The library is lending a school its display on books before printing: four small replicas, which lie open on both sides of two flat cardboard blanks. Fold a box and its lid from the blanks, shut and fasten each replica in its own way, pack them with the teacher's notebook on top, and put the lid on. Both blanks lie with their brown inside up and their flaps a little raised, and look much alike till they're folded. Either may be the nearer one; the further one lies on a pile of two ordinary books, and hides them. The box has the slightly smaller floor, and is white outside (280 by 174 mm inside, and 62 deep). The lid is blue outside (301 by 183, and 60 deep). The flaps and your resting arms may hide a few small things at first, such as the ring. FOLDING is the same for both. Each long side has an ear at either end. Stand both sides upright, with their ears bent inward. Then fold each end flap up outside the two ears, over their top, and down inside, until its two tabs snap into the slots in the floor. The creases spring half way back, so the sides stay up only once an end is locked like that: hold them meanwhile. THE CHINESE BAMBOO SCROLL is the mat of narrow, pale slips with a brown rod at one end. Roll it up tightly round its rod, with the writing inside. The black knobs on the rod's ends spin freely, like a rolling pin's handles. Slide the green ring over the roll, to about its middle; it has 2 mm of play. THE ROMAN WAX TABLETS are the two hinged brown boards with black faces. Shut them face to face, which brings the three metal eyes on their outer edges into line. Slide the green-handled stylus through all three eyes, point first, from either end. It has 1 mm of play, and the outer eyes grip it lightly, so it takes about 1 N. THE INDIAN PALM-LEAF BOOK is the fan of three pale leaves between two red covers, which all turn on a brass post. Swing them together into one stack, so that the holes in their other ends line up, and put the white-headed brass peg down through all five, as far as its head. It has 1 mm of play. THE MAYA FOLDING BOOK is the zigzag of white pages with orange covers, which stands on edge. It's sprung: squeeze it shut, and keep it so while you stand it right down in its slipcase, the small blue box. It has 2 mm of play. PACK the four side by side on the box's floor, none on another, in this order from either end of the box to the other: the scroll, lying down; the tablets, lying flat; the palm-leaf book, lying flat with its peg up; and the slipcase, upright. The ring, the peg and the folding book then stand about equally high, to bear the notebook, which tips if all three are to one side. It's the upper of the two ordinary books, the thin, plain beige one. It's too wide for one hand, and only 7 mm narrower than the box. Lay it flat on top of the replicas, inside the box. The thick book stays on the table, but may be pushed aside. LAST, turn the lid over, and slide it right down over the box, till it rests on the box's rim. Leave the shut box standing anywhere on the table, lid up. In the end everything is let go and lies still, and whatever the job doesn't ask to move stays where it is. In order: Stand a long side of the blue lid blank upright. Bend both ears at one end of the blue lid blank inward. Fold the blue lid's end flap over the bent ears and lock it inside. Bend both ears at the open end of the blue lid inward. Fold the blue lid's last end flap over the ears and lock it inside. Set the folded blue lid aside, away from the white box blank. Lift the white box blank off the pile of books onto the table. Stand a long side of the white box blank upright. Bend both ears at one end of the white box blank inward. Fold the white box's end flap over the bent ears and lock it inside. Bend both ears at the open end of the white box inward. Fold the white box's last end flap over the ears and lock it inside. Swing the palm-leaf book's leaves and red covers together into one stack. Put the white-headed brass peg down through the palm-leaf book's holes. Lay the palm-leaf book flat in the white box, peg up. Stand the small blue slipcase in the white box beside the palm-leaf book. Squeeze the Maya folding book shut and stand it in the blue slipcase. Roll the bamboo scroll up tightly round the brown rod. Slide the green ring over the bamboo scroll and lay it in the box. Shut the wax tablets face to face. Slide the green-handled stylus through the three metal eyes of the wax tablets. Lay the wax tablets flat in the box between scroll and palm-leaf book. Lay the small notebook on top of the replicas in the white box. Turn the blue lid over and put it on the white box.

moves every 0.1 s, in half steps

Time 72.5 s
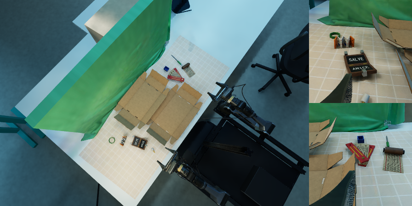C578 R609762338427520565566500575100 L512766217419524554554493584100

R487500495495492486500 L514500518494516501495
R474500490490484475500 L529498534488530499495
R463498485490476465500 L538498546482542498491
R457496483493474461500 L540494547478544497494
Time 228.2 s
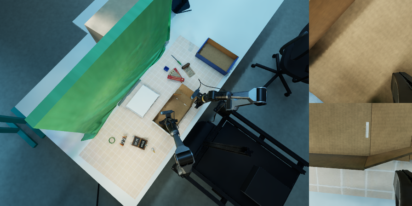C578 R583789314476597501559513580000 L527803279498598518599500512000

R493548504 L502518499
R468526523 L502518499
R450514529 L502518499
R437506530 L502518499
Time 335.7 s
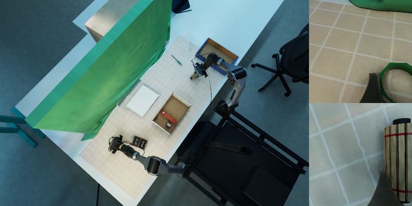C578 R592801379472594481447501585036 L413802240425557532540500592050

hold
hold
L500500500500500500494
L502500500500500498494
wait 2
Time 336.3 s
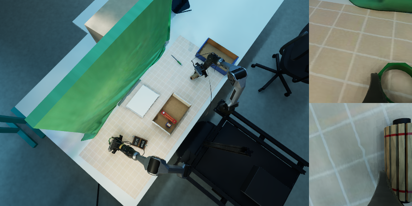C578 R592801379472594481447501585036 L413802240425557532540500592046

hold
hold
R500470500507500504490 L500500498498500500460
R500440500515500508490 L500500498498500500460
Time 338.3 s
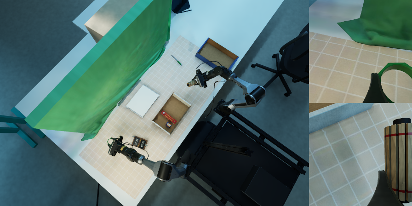C578 R576770350446584495458479588036 L419775239420549535538496592046

R458480443489500512490 L551448529524502502490
R453480431487500513490 L562442533529504501490
R464482446491500510490 L546452530524504502490
R464482446489500510490 L552460533525504500490
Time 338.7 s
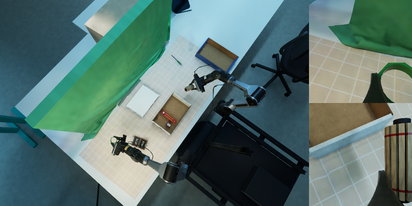C578 R570769340444582488458483589036 L427768242420545540538486591046

R459482441489498510490 L563470538525506498490
R453482431485498511490 L576472545526508494490
R463482448489500510490 L557474536524506495490
R461482448487500509490 L558476534524506495490
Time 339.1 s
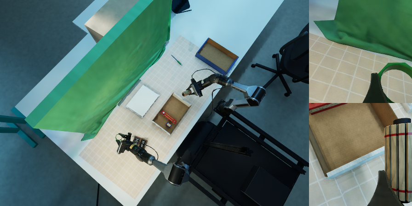C578 R564768330442579481456488589036 L436765247423543547540476588046

R457484440486498509490 L565478538524508493490
R451484431484496508490 L578478543527510492490
R461486448486498507490 L560480535524508493490
R456490450485500505490 L561480537524510493490
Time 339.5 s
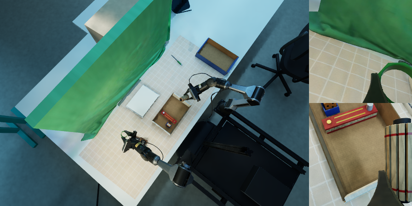C578 R559767320441576474453493588036 L445763252426541553542466584046

R447490446485500505490 L567480539524510493490
R437488438483498504490 L580478546527514492490
R449484455486500505490 L561482535520512494490
R446486458493494504490 L560480535523510491490
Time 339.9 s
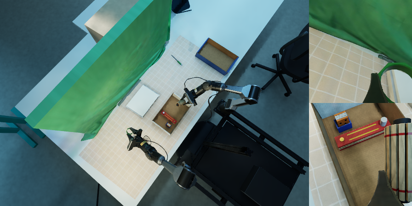C578 R552768310442574466451502587036 L456760258431538561543454578046

R439488453497486505490 L567480537523512489490
R429490446499480506490 L580480544526516488490
R444490458499484506490 L563482536520514493490
R464488479499492506490 L565482536520514493490
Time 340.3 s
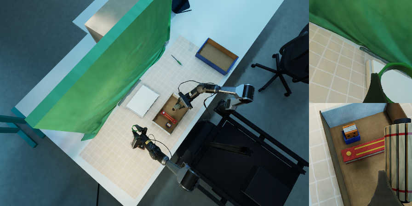C578 R544769302445573460444502583036 L466758263437536569544444570046

R481486493 L573480538523516489490
R487484501 L584478543526518486490
R489484502 L560482531521512491490
R489484502 L562484531519514490490
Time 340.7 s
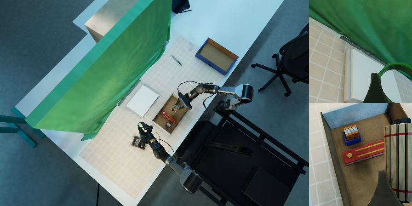C578 R543769302445573460443503582036 L476756268444533576545435561046

R487484501 L572482536521516489490
R489488502 L581478540525518483490
R494492501 L586480543525520481490
L586480543526522479490
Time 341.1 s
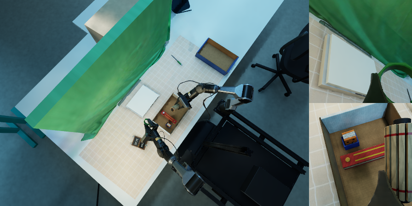C578 R542767302443572460444502583036 L488754274453529584545426550046

L583484540524522479490
L583486540522522478490
L587490541518524478490
L583492538515522479490
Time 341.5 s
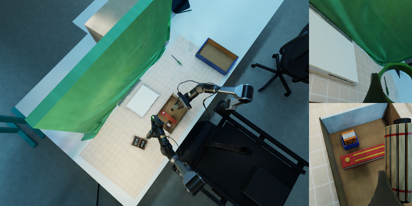C578 R542767302443572460443501582036 L500753281466526590539417539046

L584498537513524479490
L586502537511524480490
L582504536509524480490
L557506526505518487490
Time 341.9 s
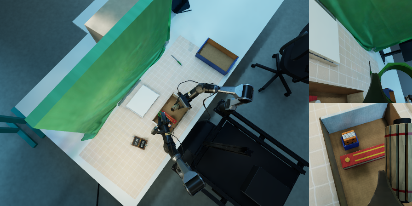C578 R542767302443572460443501582036 L512752287479524595534411530046

L548512522502516490490
L544514521501514494490
L544514523501514496490
L540512520501512496490
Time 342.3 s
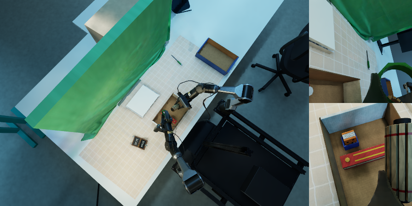C578 R542767302443572460443501582036 L518754290486525596534410529046

L531508518500510498490
L525504514502508499490
L521504513502508499490
L520502513502508499490
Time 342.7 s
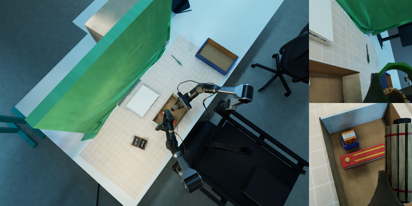C578 R542767302443572460443501582036 L522756291489527596534411529046

L519502515502508499490
L521500515502508499490
L518498512504506499490
L514496510504504499490
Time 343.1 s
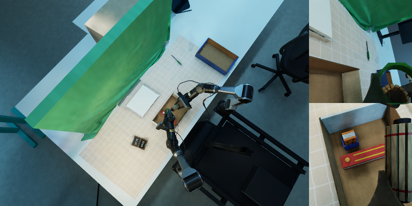C578 R542767302443572460443501582036 L524757292492527596535411528046

L510496509
L506496508
L502496507
L503496505
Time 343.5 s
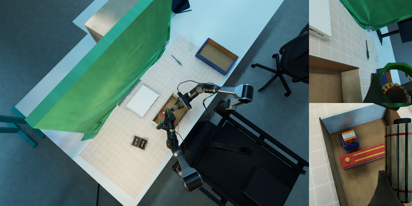C578 R542767302443572460443501582036 L524757293493527596535411528046

L503494505
L503494505
L501496502
hold
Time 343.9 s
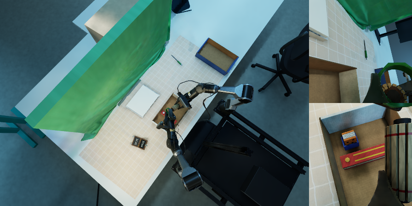C578 R542767302443572460443501582036 L525756293493526596535410527046

hold
hold
L509504506500498502490
L518506512499496504490
L521510517499494506490
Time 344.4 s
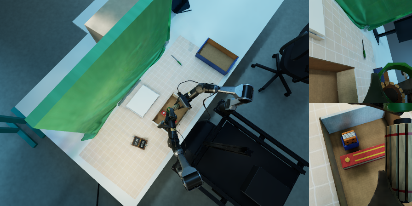C578 R542767302443572460443501582036 L527756294493525597536410525046

L517514514499492506490
L512516511497492505490
L505512505495494503490
L507512504495496503490
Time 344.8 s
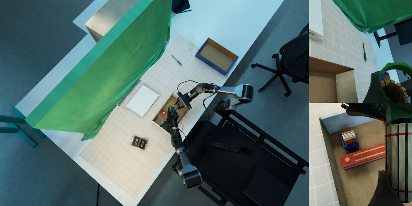C578 R542767302443572460443501582036 L529757297489524596537411526046

L509514504495496503490
L513514507497496503490
L512512509497496503490
L513512507
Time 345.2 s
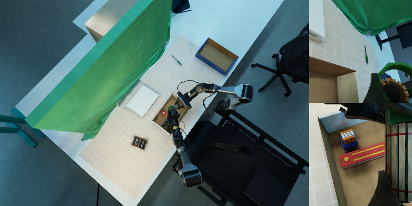C578 R542767303443572460444502583036 L530758298485524596538412528046

L513510505
R501498496 L512510503
R501498496 L512510501496504501490
R501498496 L512510501496504501490
R501498496 L512510501496504501490
R501498496 L512510501
R501498496 L512508501
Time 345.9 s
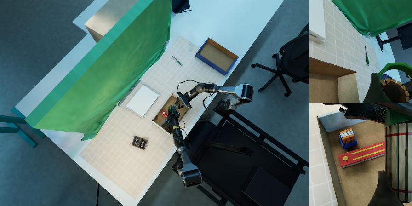C578 R542768303443572461444501583036 L530758298484524596538412528046

R501498496 L510508502
R499496496 L510506502
R499496498 L508504502
R497494497 L506502501
R497494497 L506502501
R497494497 L506502501
R499496498 L506502501
R499496498 L506502501
R497496497 L506502501
R499494498 L506502501
R499496498 L506502501
R497496497 L506502501
R499496498 L506502501
R499496498 L502500499
R499496498 L499498496
R497496497 L499500494499506498490
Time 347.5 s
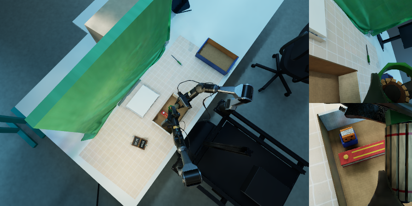C578 R542768303444573461444501583036 L530758298485525596538412529046

R499496498 L500504492497510497490
R499496498 L500508490495512495490
R499496498 L501510488495514495490
R498496500 L499510487495508497490
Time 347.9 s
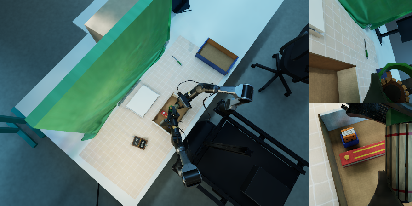C578 R542768302444573460443501582036 L531759298492526596537411527046

R498496501 L498508489496504499490
R497496503 L498508491
R497496503 L496508491
R497496503 L496508491
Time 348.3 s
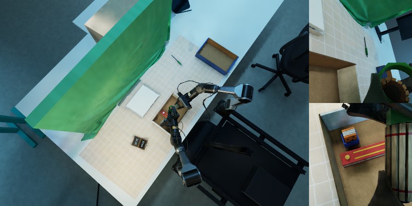C578 R542768302444573460443501582036 L531759298493526596538411527046

R497496503 L496508491
R497496503 L498508491
R499496504 L498508491
R499498504 L498508493
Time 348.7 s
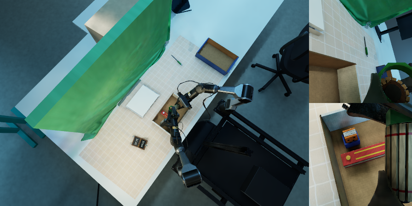C578 R543768302444573459443502582036 L531759297493526596538411527046

R499498504 L497506495
R499498504 L497506495
R499498504 L499504498
hold
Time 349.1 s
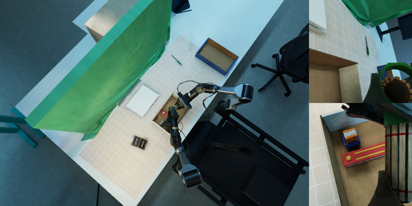C578 R542768302444573459443502582036 L531759297493527596537411528046

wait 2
L499500498
L497500495
L498500493
L498500491
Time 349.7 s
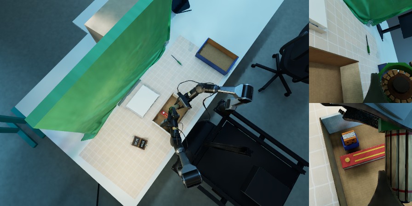C578 R542767302443572460443501582036 L531760296494528596538412528046

R504506501 L495498495
R504508501 L493498496
R503506503 L492498498
R503506503 L492498498
R503506503 L492498498
R503506503 L492498498
R503506503 L492498498
R503506503 L492498498
R503504503 L492498498
R501504502 L494498499
R501504502
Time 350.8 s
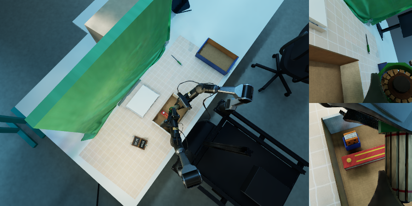C578 R542767301444572459443502582036 L531760295494527596538412528046

R501504502
R501504502
R501502502
L496498501
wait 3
L507502506
L514506512
L519510515
L522514518
L526516519
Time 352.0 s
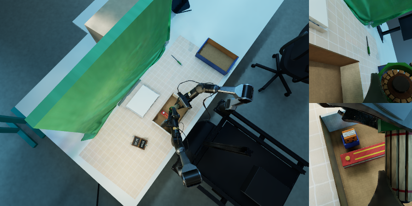C578 R542768302444572460443502582036 L532761296492527596537411528046

R497498495 L528514519
R497498495 L526514519
R497498495 L524514518
R497498495 L524514518
